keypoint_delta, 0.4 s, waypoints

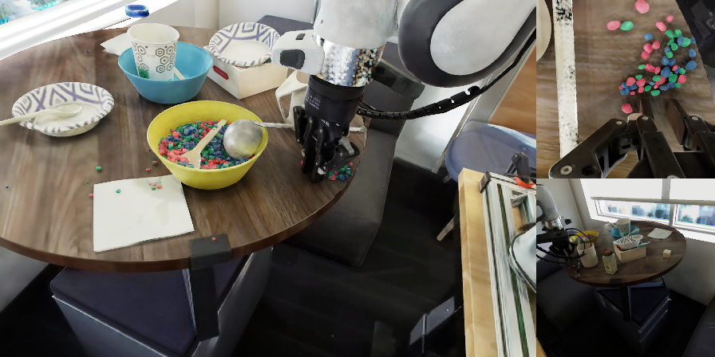R 110 368 434, 0 100 0, 47 1 -88, 20. Camera 382, 7 67 74, 100 -10 0

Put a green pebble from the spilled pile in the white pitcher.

R509499505499500503503500495
